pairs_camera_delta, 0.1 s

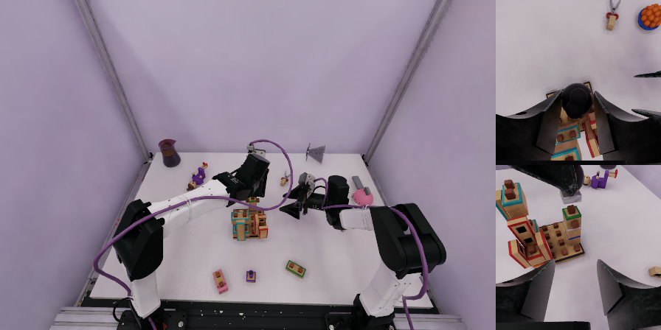R 136 138 840, -94 -13 32, 32 -68 66, 57. L 26 80 824, 23 -14 96, 97 16 -20, 41. Camera 825, -1 -70 -71

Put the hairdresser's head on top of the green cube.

R: grip=+1 | L: position x=-8 y=+1 z=+6 rotation rx=+1.1 ry=-4.3 rz=-1.4 grip=-41
